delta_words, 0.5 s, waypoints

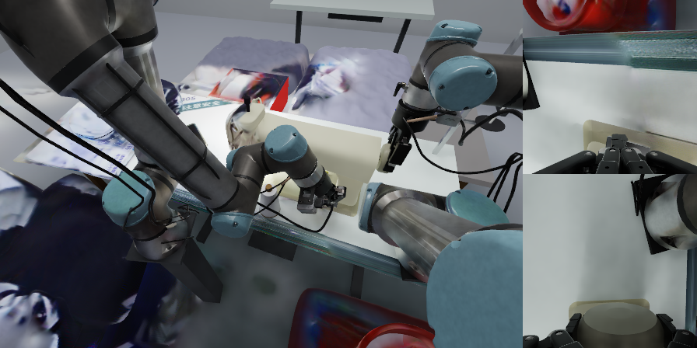R 318 501 434, -8 99 -12, -36 -14 -92, 78. L 171 606 369, 47 88 7, -85 42 32, 0. Camera 664, -4 78 62, 100 5 0

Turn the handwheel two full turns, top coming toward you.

R right 1 down 1 away 1 tipaway 9 tipright 3 open 9 L right 1 up 2 away 2 tipaway 0 close 1
